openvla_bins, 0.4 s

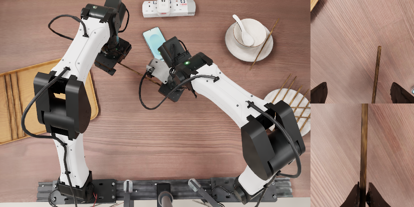R 40 -48 858, -24 15 96, 52 -82 26, 5. L -130 -129 871, 1 33 94, 51 -81 28, 68. Camera 889, -1 -30 -95

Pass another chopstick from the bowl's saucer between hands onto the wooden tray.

128 128 128 128 128 128 0 134 132 135 128 128 129 152
